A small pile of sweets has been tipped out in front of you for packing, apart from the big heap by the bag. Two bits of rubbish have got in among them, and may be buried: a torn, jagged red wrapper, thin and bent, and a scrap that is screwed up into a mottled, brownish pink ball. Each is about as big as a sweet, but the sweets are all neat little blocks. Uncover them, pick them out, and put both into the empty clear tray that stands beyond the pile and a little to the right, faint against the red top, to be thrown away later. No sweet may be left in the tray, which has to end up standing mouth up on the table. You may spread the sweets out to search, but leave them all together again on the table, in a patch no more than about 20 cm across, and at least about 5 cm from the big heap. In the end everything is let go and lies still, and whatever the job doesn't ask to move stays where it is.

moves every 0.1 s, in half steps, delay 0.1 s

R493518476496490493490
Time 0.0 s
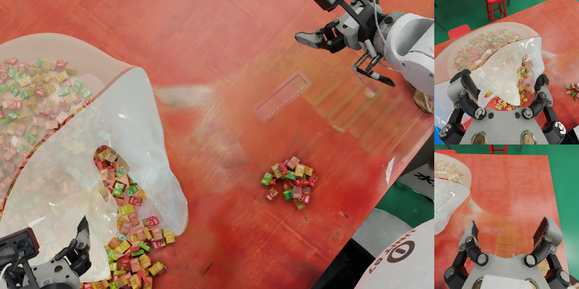C578 R538737358439558554564496577121e632732276 L429731261467556576592500540120e509726170

R488536450490482487490
R487536452490482487493
R487536452490482487489
R487540446489480483490
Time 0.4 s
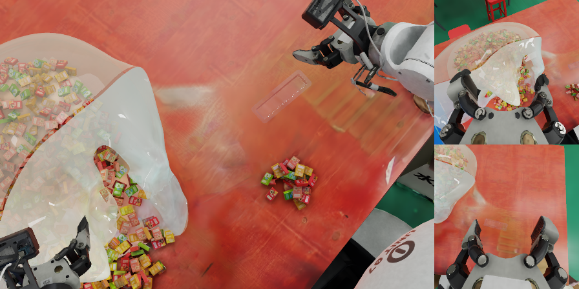C578 R536743350438565544555496583109e633731277 L429731261467556576592500540120e509726170

R488534453492482486494
R485532453493482487489
R485540445492480483490
R487534452492482486493e505494528
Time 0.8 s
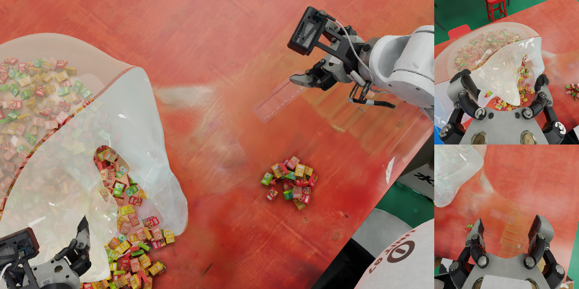C578 R534751339441574532543496590096e633731279 L429731261467556576592500540120e509726170

R485534453493482484488e505492534
R487540449493480482489
R487534452495482486493
R487534452495482486489
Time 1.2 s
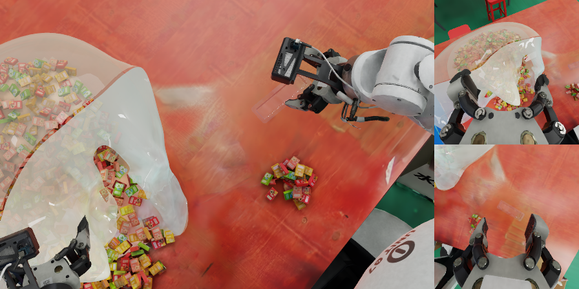C578 R531758329446582520531497595082e632730284 L429731261467556576592500540120e509726170

R485538445495480483490e487494532
R485532453496482484494e489492538
R488534456497482483489
R485540447496480482490
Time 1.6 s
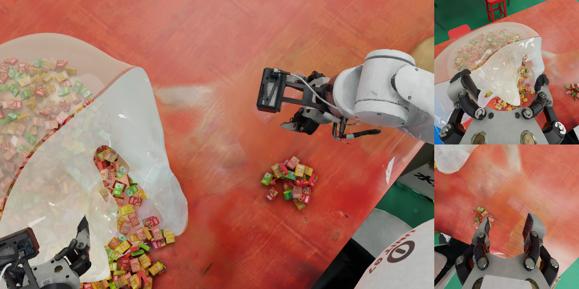C578 R529765319454588511518498598071e630729289 L429731261467556576592500540120e509726170

R485534450496482484493
R485534450499482484488e474494534
R484538446499480482490e468490539
R488536453500480483494
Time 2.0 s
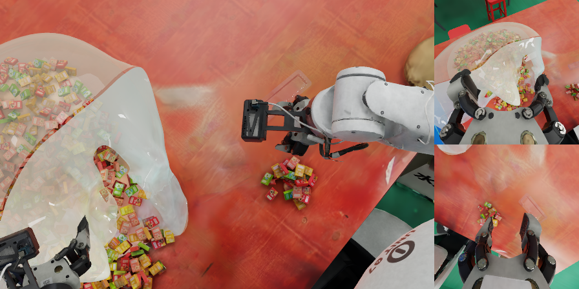C578 R526773309464593503505498600057e624729292 L429731261467556576592500540120e509726170

R485534453500482483489
R484538446500480480489
R484534449499482484493e458486538
R487532457502482484489
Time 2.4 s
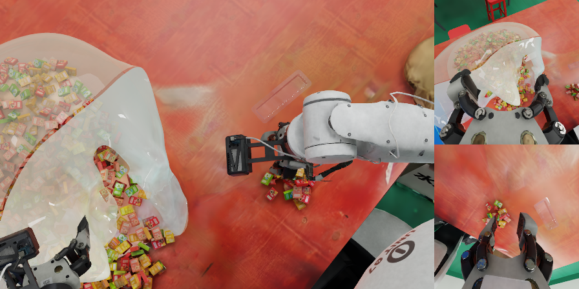C578 R523780298476597498491500600044e616729296 L429731261467556576592500540120e509726170

R489534460503484483490
R489530460502486484493
R491522473503488489500
R493522484502492493500
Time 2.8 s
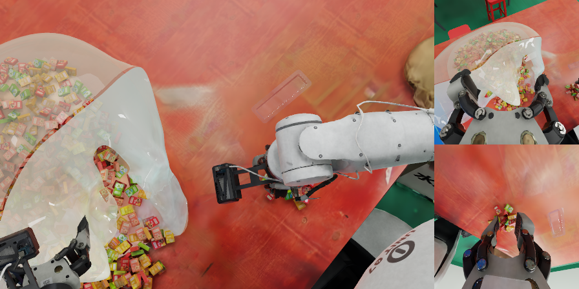C578 R521787290486599497481500598034e608726301 L429731261467556576592500540120e509726170

R497524489502496493500
R497522491500496494500e480486519
R497516491501496496500e480480528
R499512504504498496500
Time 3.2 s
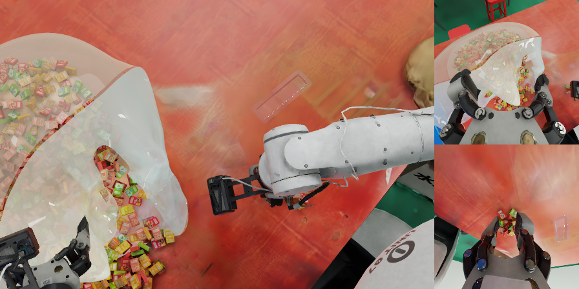C578 R521791287491600497478501597033e603725303 L429731261467556576592500540120e509726170

R500514500
R497514494500498497500
R499514493e480484519
R499508496500498497500e481478527
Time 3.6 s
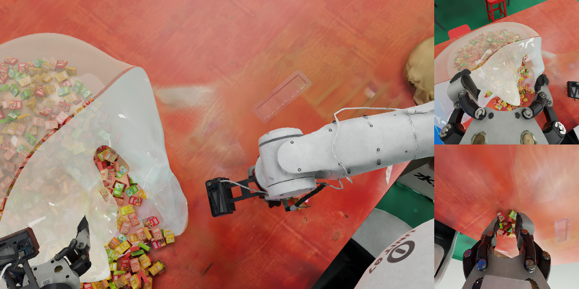C578 R520794286493600497477501597033e601723304 L429731261467556576592500540120e509726170

R501504507
R499500504
hold
hold
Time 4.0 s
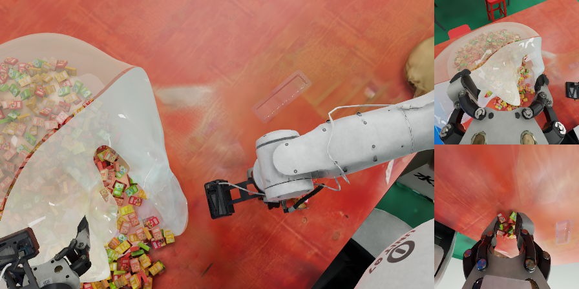C578 R520794287494600498476501597033e599721307 L429731261467556576592500540120e509726170

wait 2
R500516497500492500474
R497532494500486500474
R500524497501490499484
R501520499e489488511
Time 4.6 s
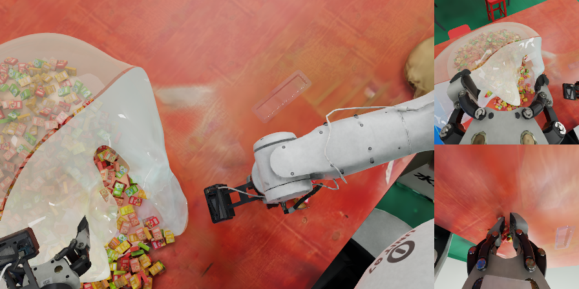C578 R520798286494600498471501596007e598721307 L429731261467556576592500540120e509726170

R499522499e488488514
R500518506
R504506507500498500517
R506500509500498500517
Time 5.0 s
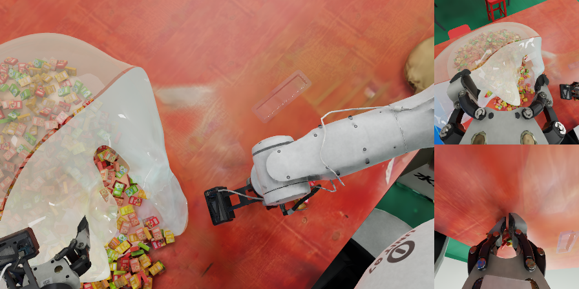C578 R520801286495600498469500595007e596719308 L429731261467556576592500540120e509726170

R510500513500500500528
R510500513500500500519e505484523
R506500509500500500511e498482524
R505500511501496501500
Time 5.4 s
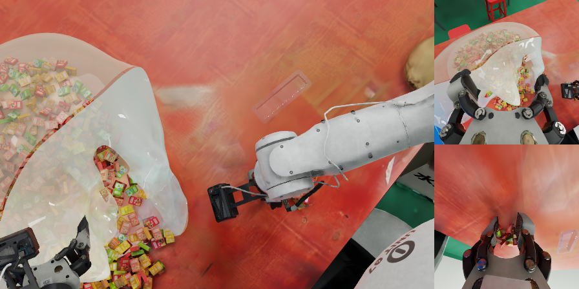C578 R522802287495600497469501595036e597718311 L429731261467556576592500540120e509726170

R510500507501492501500
R511502506500494500500
R506500503
Re497492508
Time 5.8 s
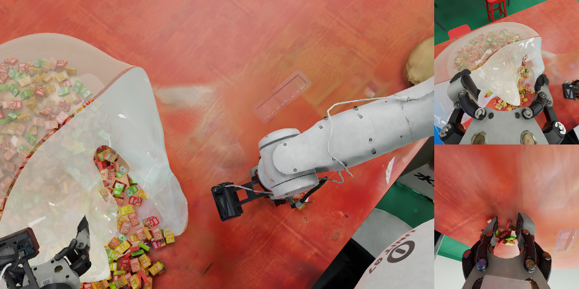C578 R523802289495600498466500594037e598716313 L429731261467556576592500540120e509726170

Re496492507
hold
hold
hold
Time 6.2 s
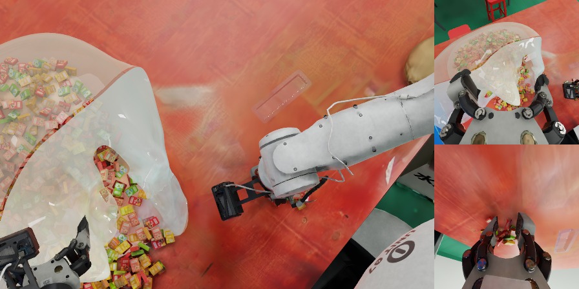C578 R523802289494600497466500594037e598716314 L429731261467556576592500540120e509726170

hold
R507500502
R513502502
R516504502
R516506502
R510504502500500500462e501492510
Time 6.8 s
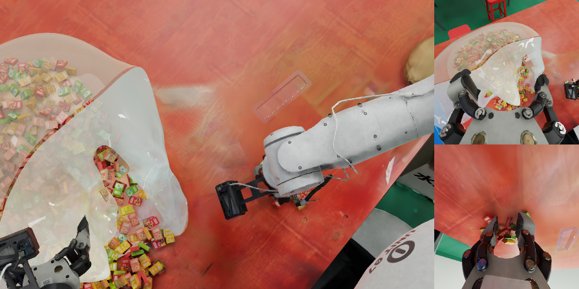C578 R525802289494600497466501594037e600715315 L429731261467556576592500540120e509726170

R504502499500500500462e497492508
R503502500501500499474
R503504500501500499474
R503504500501500499474
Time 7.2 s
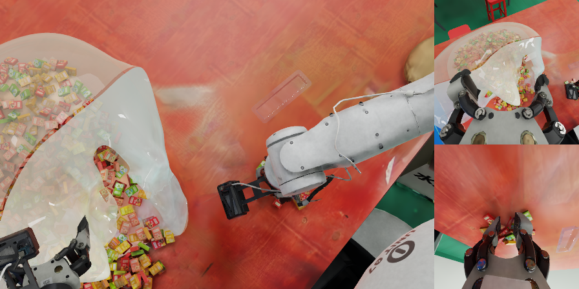C578 R526802289494600497466500594027e600714316 L429731261467556576592500540120e509726170

R503482500
R503462500
R499448501
R494446503
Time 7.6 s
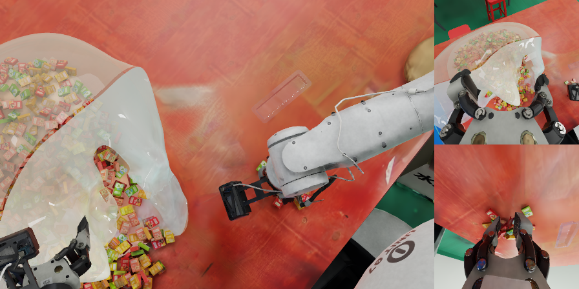C578 R527798289495600498466500594027e600713317 L429731261467556576592500540120e509726170

R494468503e494478520
R496488501e494484514
R500498506
hold
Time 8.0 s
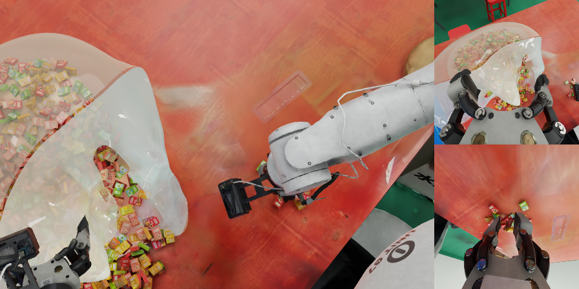C578 R526792289495600498466500594027e600710320 L429731261467556576592500540120e509726170

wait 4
R500500528500504500490
R499500559500508500490
R499498576500510500490
R499498576500512500490
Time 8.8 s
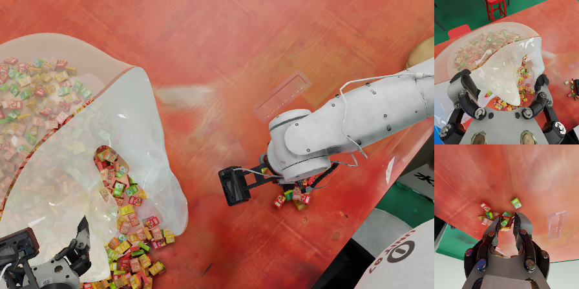C578 R526792296495600498469501595027e601709322 L429731261467556576592500540120e509726170

R499498576501512501490e508474523
R500498575501510501490e505472523
R502498576501510499490
R500500578501512499490
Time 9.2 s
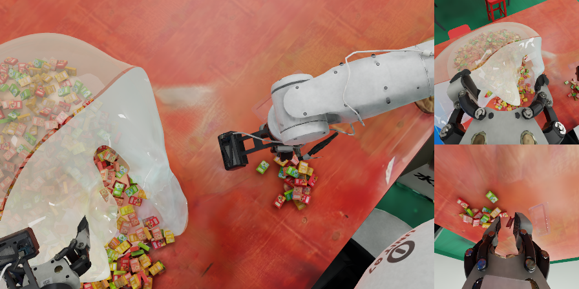C578 R526792310494600498476501597027e603705325 L429731261467556576592500540120e509726170

R497498575501510501490
R499502568500510500490
R500506558500508500490
R499506548500508500490
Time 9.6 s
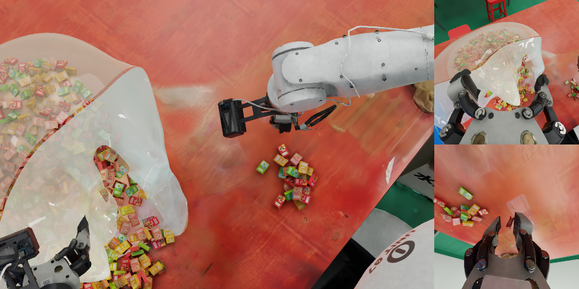C578 R527793324494600498482501598026e604703327 L429731261467556576592500540120e509726170

R499504537500506500490
R498502527
R497508514
R497514506
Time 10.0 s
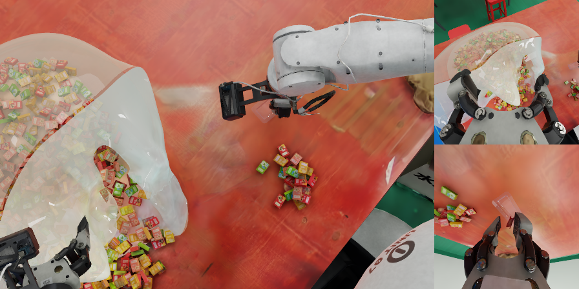C578 R527794331494600499485500599026e603702327 L429731261467556576592500540120e509726170

R499516501
R501518499
R501518499
R503516500
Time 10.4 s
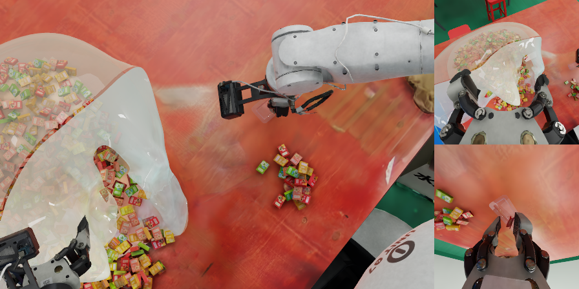C578 R526796331494600499486500599018e602703327 L429731261467556576592500540120e509726170

R503514500500502500490
R501510499
R501506499
hold
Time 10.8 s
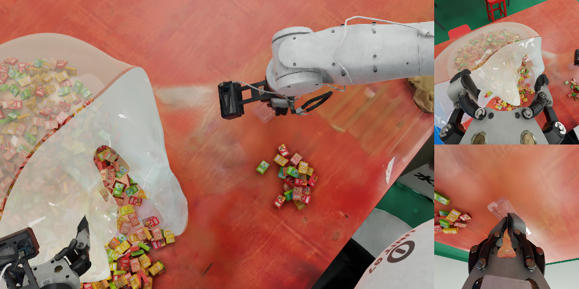C578 R526798332493600499487500599000e602703326 L429731261467556576592500540120e509726170

hold
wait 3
R501474496500498500514
R502448493500498500507
R498450469500496500507
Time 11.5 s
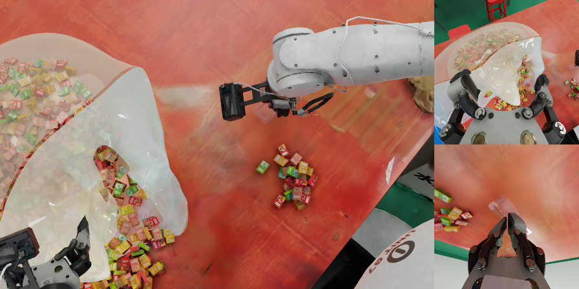C578 R527796330494600499486501599005e603703326 L429731261467556576592500540120e509726170

R498470446501492501500
R501486443500492500500
R505496442500492500507
R504498435500490500507
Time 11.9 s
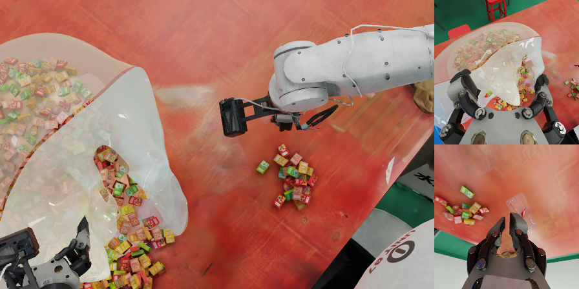C578 R527791321494600499482500598009e605702327 L429731261467556576592500540120e509726170

R507500432500490500505
R505500434500490500507
R505500428500490500506e490500498
R504498432500490500500e486498500
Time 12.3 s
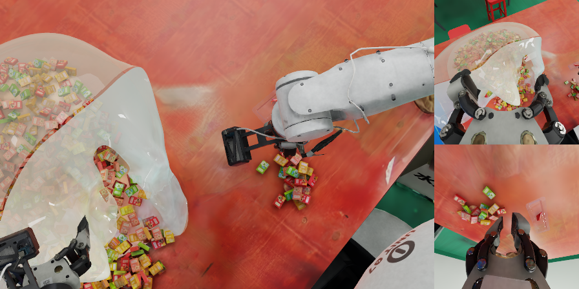C578 R528791308494600499476500597018e605704326 L429731261467556576592500540120e509726170

R502496439500490500507
R501496446500492500506
R502498448500492500500
R504500458500492500500
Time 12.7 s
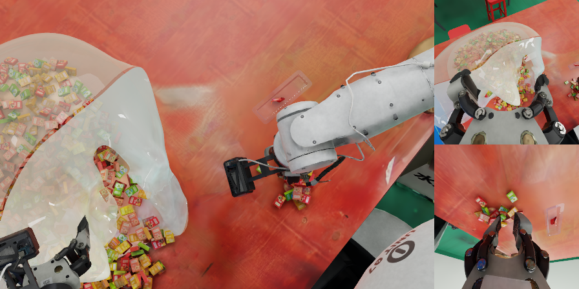C578 R529791296494600498471500596025e602705325 L429731261467556576592500540120e509726170

R503498475
R502504482e486488505
R500508483e483488505
R499508487500496500500
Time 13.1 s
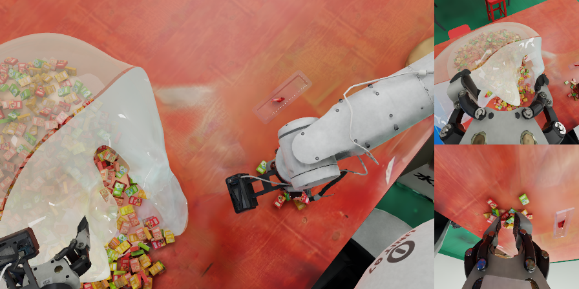C578 R530792290494600498468500595026e600705324 L429731261467556576592500540120e509726170

R497506491
R499506490
R500508489
R500508489501498501500
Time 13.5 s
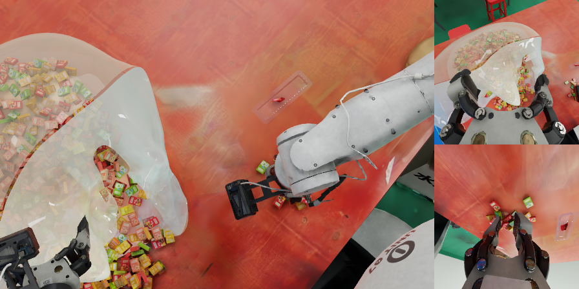C578 R530794288495600497467501594026e599705324 L429731261467556576592500540120e509726170

R500506492e487490504
R500502494e489488505
R497496503
R496496501
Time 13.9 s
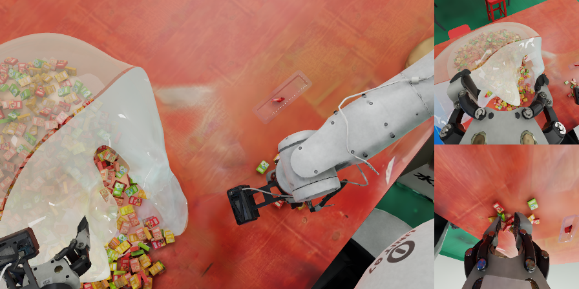C578 R530795286494600498466500594026e597704324 L429731261467556576592500540120e509726170

R497498500
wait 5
R500514500500500500483
R501526501500500500483
R506524500499498499489
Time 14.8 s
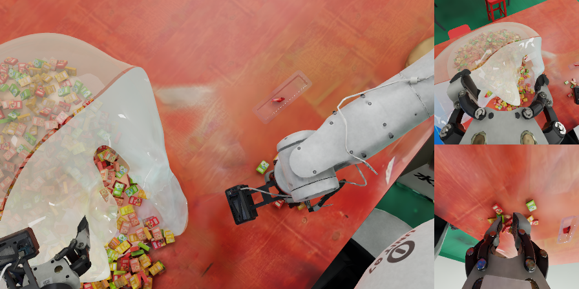C578 R529796287493600498466500594015e597705324 L429731261467556576592500540120e509726170

R510518502499498499489
R513514504500500500491
R517514506
R514512503501500499522
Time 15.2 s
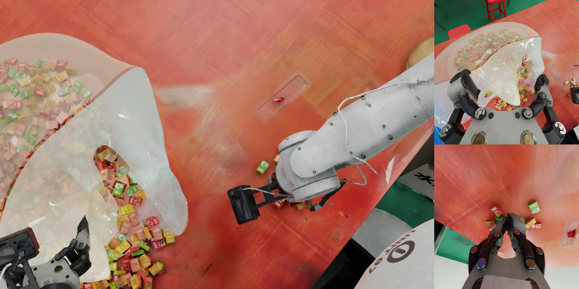C578 R531799287493600497466500594000e598706323 L429731261467556576592500540120e509726170

R510510502500500497522
R511510503500500497532
R511508503500500500519
R513508504500500500509
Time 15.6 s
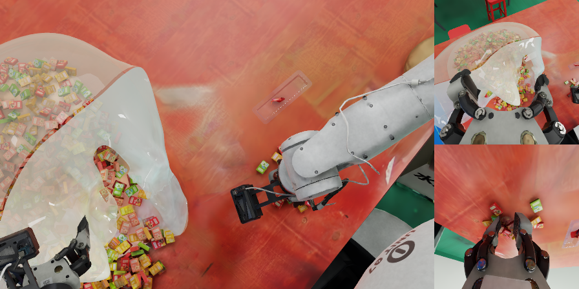C578 R532801288494600498466500594030e598706323 L429731261467556576592500540120e509726170

R515508504
R513506504
R511506503
R511506503
